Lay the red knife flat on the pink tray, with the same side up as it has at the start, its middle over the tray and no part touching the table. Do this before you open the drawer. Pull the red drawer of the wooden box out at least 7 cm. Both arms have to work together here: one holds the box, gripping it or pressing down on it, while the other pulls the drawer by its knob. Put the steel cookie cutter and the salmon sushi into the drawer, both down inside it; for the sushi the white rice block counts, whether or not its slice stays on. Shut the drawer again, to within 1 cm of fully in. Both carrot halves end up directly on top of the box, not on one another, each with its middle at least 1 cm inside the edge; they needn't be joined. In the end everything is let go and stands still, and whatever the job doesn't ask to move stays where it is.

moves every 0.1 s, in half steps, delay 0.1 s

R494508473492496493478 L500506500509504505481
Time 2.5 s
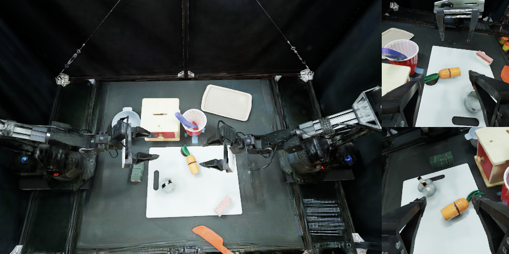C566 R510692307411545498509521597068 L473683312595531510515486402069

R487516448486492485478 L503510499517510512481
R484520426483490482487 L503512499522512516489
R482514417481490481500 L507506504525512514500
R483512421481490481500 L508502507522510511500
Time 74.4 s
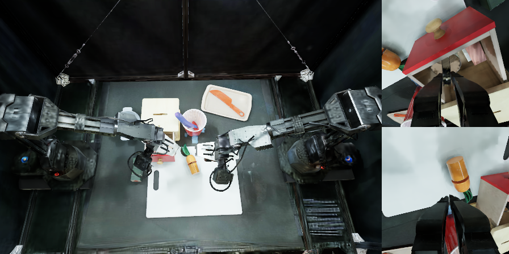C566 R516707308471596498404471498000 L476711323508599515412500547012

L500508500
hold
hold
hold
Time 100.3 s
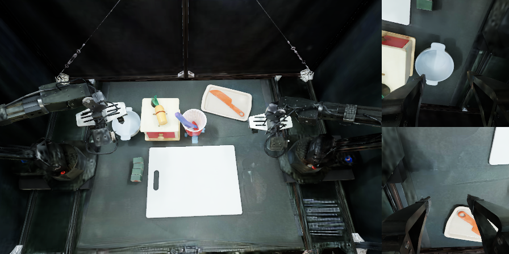C566 R572708336500600500400500498054 L431685331500600499404500470064

hold
hold
hold
hold
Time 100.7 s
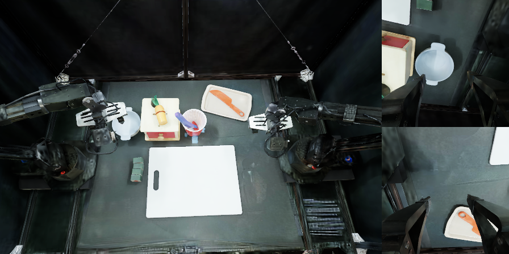C566 R572708336500600500400500498054 L431685331500600499404500470064

done
